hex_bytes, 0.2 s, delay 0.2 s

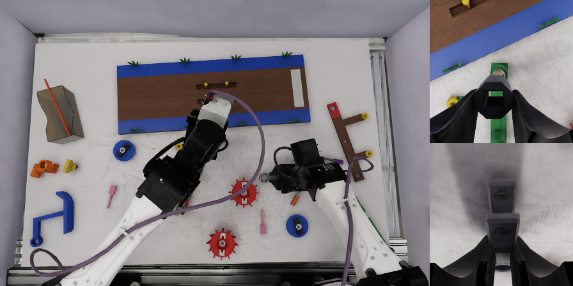R 190 825 4, -7 100 0, 2 0 -100, 14. L -11 664 118, 24 71 66, 94 1 -35, 26. Camera 841, 1 99 13, 100 -1 0

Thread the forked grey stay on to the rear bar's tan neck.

7F87F37E68277FA802FFF800800800800800800D5C
